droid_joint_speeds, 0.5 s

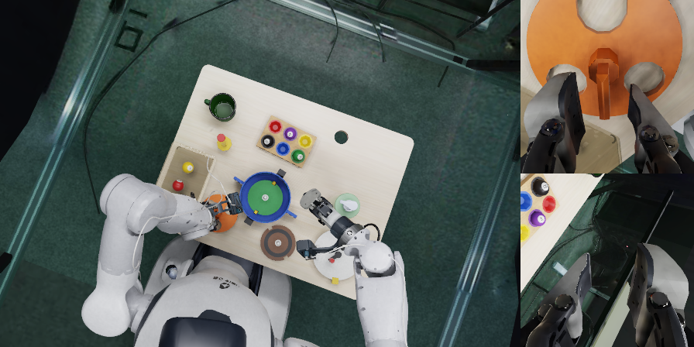R joints -99 68 87 -120 -55 13 -40, 405 -123 369, 36 79 -50, 21 45 87, 29. L joints 149 86 -112 -127 -43 14 0, 264 124 47, 11 -14 -98, -79 -61 0, 34. Camera 334 -13 1535, 8 3 -100, 34 -94 0

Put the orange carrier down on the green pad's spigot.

[0.00, 0.00, 0.00, 0.00, 0.00, 0.00, 0.00, 0.76, 0.00, 0.00, 0.00, 0.00, 0.00, 0.01, 0.01, 1.00]
